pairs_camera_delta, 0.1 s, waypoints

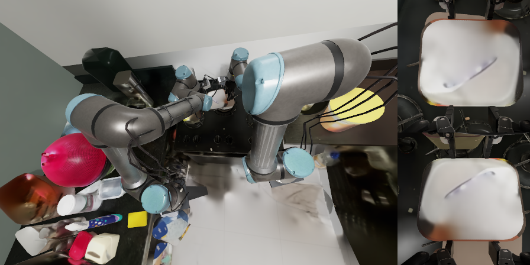R 193 -243 944, -1 40 92, -16 -91 39, 53. L 47 -208 964, 41 30 86, 17 90 -39, 51. Camera 954, -20 -35 -91

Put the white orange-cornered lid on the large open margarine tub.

R: position x=+55 y=-28 z=+19 rotation rx=+1.1 ry=+1.8 rz=+5.8 | L: position x=+58 y=-44 z=+23 rotation rx=+1.4 ry=+2.5 rz=+5.4 grip=-1
